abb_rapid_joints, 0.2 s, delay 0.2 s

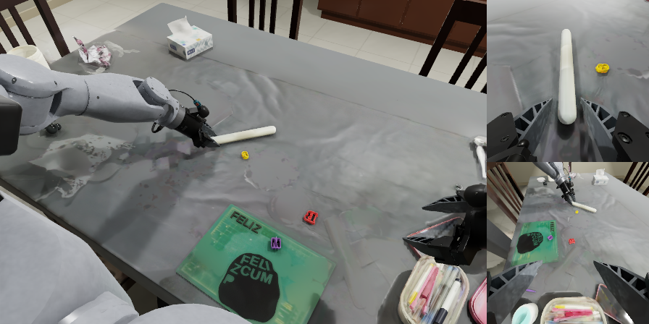R joints 143 14 -148 -70 39 -1 81, 417 -359 229, 17 68 -71, 97 -25 0, 82. L joints 23 -59 20 -41 -74 6 -30, 594 188 12, 46 -47 -75, -72 -69 0, 45. Camera 26 -221 714, 58 31 -76, 48 -88 0
T_ROB_R: MoveAbsJ [143.2,14.1,-148.2,-69.7,38.9,-0.5,81.4], vmax, fine, tool0;
T_ROB_R: g_MoveTo 81.9;
T_ROB_L: MoveAbsJ [22.8,-58.9,20.0,-40.6,-74.4,5.9,-29.9], vmax, fine, tool0;
T_ROB_L: g_MoveTo 45.0;

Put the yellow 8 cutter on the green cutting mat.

T_ROB_R: g_MoveTo 82.6;
T_ROB_L: MoveAbsJ [22.0,-58.0,20.0,-42.4,-74.3,6.8,-29.5], vmax, fine, tool0;
T_ROB_L: g_MoveTo 45.7;
